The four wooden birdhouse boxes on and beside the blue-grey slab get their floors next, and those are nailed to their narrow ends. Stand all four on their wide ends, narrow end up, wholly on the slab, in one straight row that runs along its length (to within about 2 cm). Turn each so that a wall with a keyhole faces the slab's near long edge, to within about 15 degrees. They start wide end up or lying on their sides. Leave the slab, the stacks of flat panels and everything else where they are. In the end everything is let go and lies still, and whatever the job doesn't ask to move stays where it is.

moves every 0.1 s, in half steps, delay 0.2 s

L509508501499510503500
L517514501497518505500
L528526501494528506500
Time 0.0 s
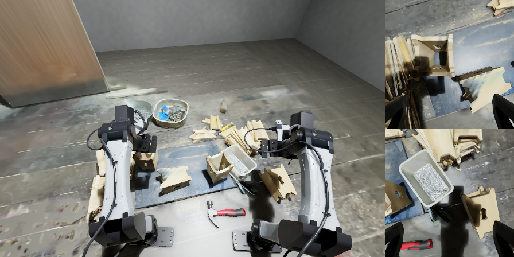C549 R586646347500590544600501497098 L451645351504589545600498495098

L535530503494534508500
L541536503492540509500
L546542504492544509500
L548546505490546509500
L550548505490548509500
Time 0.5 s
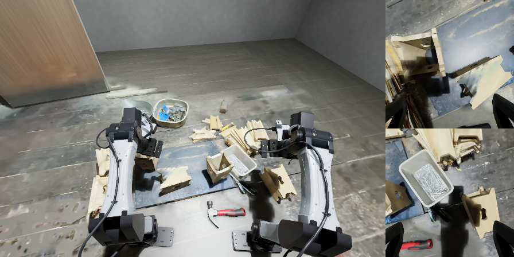C549 R586646347500590544600501497098 L456650350508591540598501480098

L554546505492548509500
L556546503492548509500
L558548502493548511500
L557550500493548511500
L556554499493548511500
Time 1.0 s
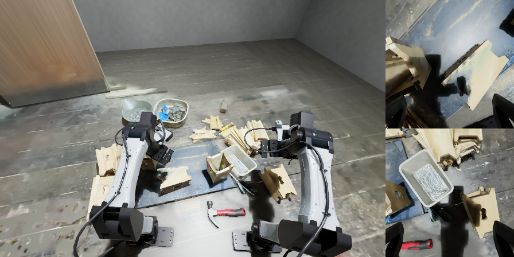C549 R586646347500590544600501497098 L468661350514595528586503449098

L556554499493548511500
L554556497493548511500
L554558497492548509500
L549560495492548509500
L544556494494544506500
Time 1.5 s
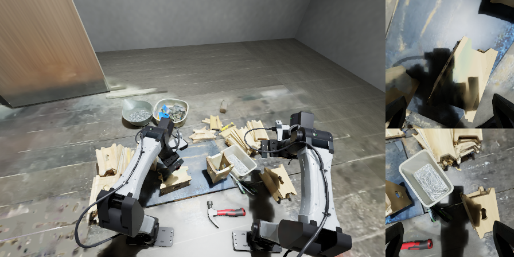C549 R586646347500590544600501497098 L480672348515597517565504424098

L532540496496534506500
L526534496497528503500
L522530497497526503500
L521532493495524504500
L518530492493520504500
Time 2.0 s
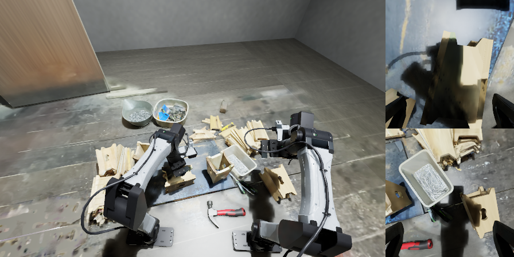C549 R586646347500590544600501497098 L487681347514599510545503411098

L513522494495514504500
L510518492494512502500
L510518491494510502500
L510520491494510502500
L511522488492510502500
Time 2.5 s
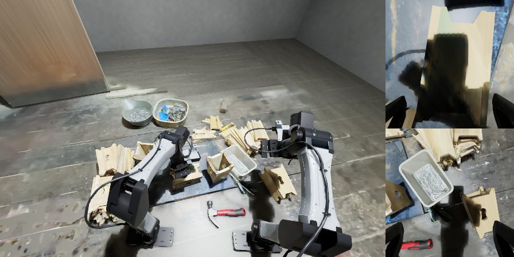C549 R586646347500590544600501497098 L490684347513599507536502407098

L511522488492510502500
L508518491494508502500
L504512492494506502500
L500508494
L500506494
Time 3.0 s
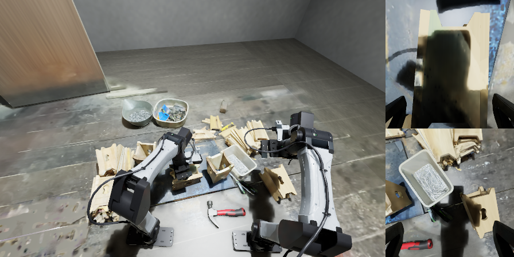C549 R586646347500590544600501497098 L492687346512599505531501405098

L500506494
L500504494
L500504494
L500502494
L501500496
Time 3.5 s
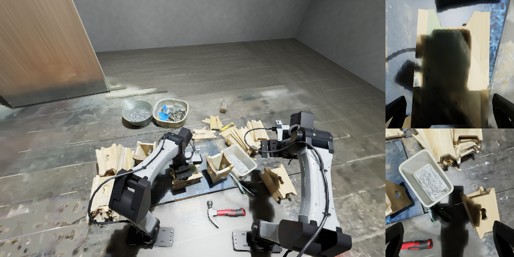C549 R586646347500590544600501497098 L492688346512599504530500405098

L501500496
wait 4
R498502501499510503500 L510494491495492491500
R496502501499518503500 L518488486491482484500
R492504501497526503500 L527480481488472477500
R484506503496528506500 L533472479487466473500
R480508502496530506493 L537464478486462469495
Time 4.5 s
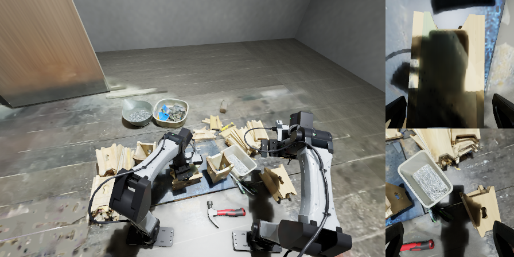C549 R586646347501590544600501494098 L493688345514599502531498405098

R478508503496532506493 L539456477484458465495
R473510502496534506490 L539454479484456463492
R473512502496536506494 L540454481484456463495
R475514500496538506491 L539458485481456462493
R475516500493538504494 L539462490479456463495
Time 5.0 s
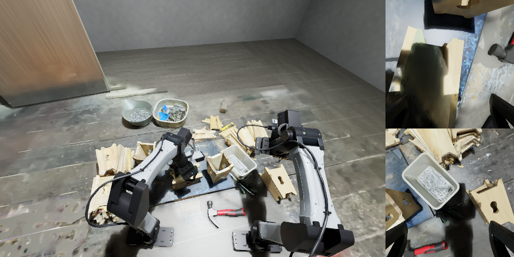C549 R580647348504591542598505481090 L499684341529596497548482414092

R474518498493538504491 L537466496478456463492
R473520496492538502494 L537466505479456463495
R472518492494538502492 L535466512481456462493
R472518490496538501494 L532464515481456462495
R472522490496540499491 L530462520481456462493
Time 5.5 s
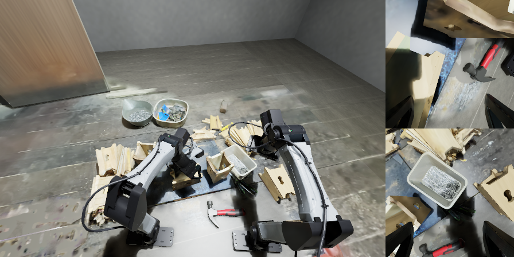C549 R573649349508592539593507464076 L505680338547588492562461432081

R472524490496540499494 L529460524481458462495
R472528490495540497492 L524458528483458461493
R473528488495540497494 L520456529483458461495
R474528485497538497491 L515452533483460461493
R474528485496538495494 L513448534484460459495
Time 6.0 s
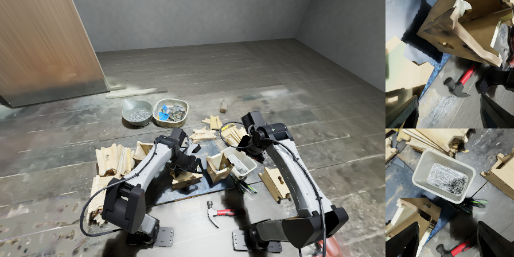C549 R564652349513592537585509448064 L509677340563577494568441456071

R474530483496538495491 L508446537484462459492
R474530485498538494494 L503446535484462459495
R475530483498538494492 L496442539484464459493
R477530482500538494495 L491440539484464459495
R480530483500538494500 L486438540484466459494
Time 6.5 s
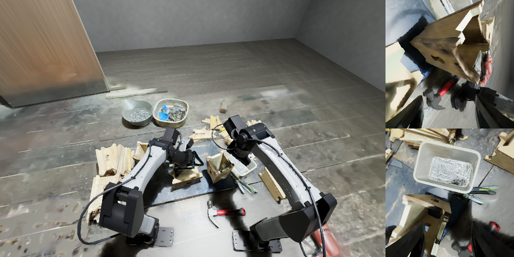C549 R554656348518593533574510433051 L510672344577564502563424483060

R481532481499538492500 L483438539484466459500
R481532481499536492500 L477436539483468459500
R481532479499536490500 L473436538482468457500
R482532478499534490500 L468434538482470457500
R484532478499532490500 L465434535482472457500
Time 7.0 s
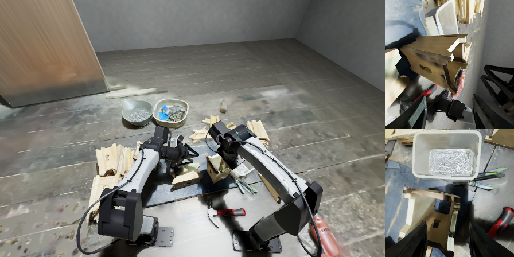C549 R545662346522593530559512420047 L506666352587546515545412512053

R489526478499528490500 L461430534481472460500
R493522479498524488500 L459430530483474461500
R505516482498518486500 L469442521491482471500
R510510484498514486500 L474448517494488475500
R512506486498510486500 L475452514495490478500
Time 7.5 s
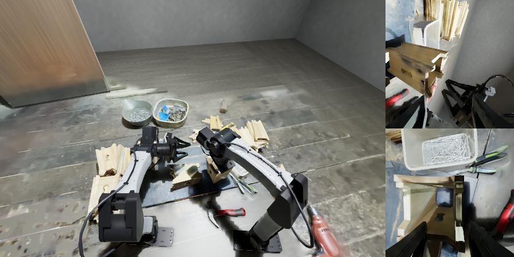C549 R538668344526593527546512412047 L498658358591531527520409535053

R512504486498506486500 L473456515498490482500
R513504487496504487500 L475460514499490484500
R515502489496502487500 L486466509503494489500
R518500490496502487500 L487470506506494492500
R520500489496500487500 L485470505508496493500
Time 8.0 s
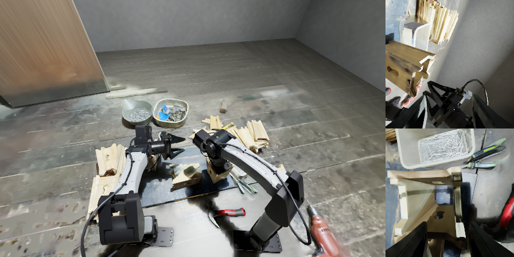C549 R536669343527593526542513410047 L494654361592524532508410543053

R520500489496500487500 L481470506508494493500
R518500490496500487500 L479470507510494492500
R516500491496500489500 L483470506511494494500
R513500494497500490500 L489472504511496496500
R507498496 L492472501512498498500
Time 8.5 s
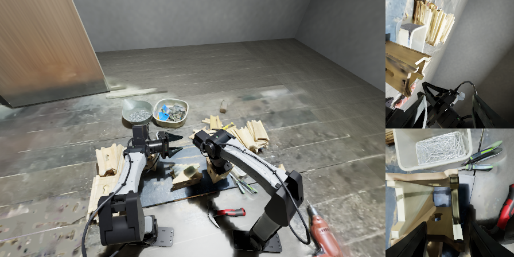C549 R537670342530592524541511410047 L491653363591521536503412547053

R504498499 L494474500512500498500
L496476499512500498500
L496476499512500498500
L496476499512500498500
L496478499510500499500
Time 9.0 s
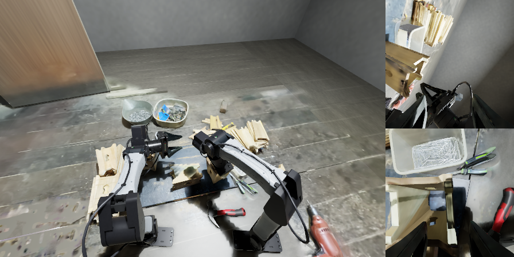C549 R539670342534591523542508409047 L490652363591521536501412547053

L497486499508500499500
L498492501
hold
hold
hold
